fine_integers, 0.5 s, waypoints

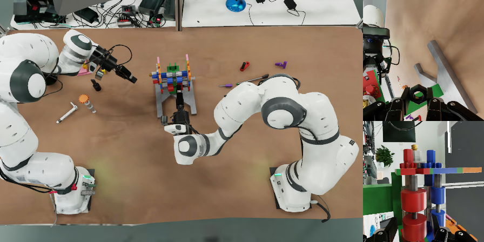R 389 13 233, 96 9 27, -27 -2 96, 56. L 477 244 177, -36 -76 -54, 40 40 -83, 26. Camera -177 3 1172, 39 0 -92, -1 -100 0
38881,1328,23338,9615,10603,13979,5640,47723,24359,17696,-8223,-25229,14400,2581

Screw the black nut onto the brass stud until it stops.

38877,1335,23319,9612,10607,13981,5611,45921,22477,22300,-2147,-24138,17121,1
